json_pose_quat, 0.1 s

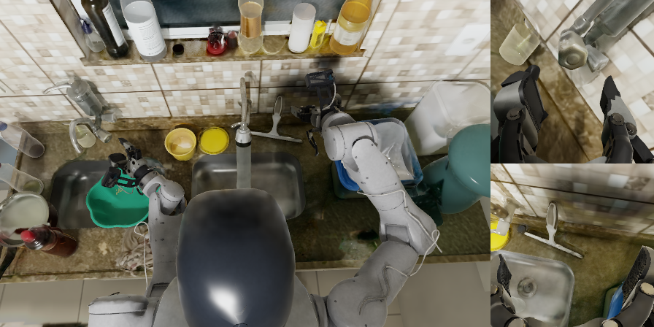R 556 -235 451, 80 15 -58, 17 -99 -1, 121. L 534 386 265, 72 69 11, 43 -56 71, 57. Camera 31 -20 1247, 40 -2 -92, -4 -100 0
{"right": {"position": [0.556, -0.235, 0.451], "rotation": [0.044, -0.886, -0.075, -0.456], "gripper": 0.121}, "left": {"position": [0.534, 0.386, 0.265], "rotation": [0.013, 0.474, 0.469, 0.745], "gripper": 0.057}}

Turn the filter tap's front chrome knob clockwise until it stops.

{"left": {"position": [0.562, 0.416, 0.272], "rotation": [-0.014, 0.446, 0.475, 0.758]}}
